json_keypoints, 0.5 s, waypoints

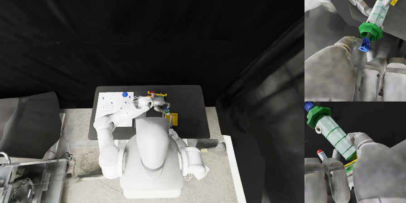R 367 -141 177, 76 -20 62, -39 -90 18, 27, tips -40 -78 197, -39 -113 197, -19 -77 100, 0 -79 94, 19 -84 81. L 379 -120 272, -30 -53 -79, 79 -61 11, 18, tips -40 85 193, -40 111 195, -17 76 101, 2 78 95, 22 81 85. Camera 48 -4 1268, 37 0 -93, -1 -100 -1
{"right": {"points": [276.1, -116.8, 102.1, 376.0, -120.0, 172.5, 357.8, -162.3, 180.9], "thumb": [-40.3, -78.1, 197.4], "index": [-39.4, -113.5, 197.4], "middle": [-18.9, -76.7, 99.8], "ring": [-0.2, -79.1, 93.8], "little": [19.3, -84.2, 81.3]}, "left": {"points": [414.5, -56.8, 367.3, 393.4, -131.7, 274.1, 363.8, -108.9, 270.0], "thumb": [-40.1, 85.3, 193.3], "index": [-39.6, 111.0, 195.2], "middle": [-16.5, 76.2, 101.3], "ring": [1.9, 78.1, 94.8], "little": [21.6, 80.9, 84.9]}}

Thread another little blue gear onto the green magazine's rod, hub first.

{"right": {"points": [276.1, -116.7, 102.1, 370.8, -132.0, 174.8, 363.0, -150.1, 178.4], "thumb": [-40.4, -77.9, 197.5], "index": [-39.3, -113.2, 197.3], "ring": [-0.2, -79.0, 93.9]}, "left": {"points": [413.7, -59.2, 356.3, 385.5, -128.7, 262.1, 369.8, -116.5, 259.9]}}
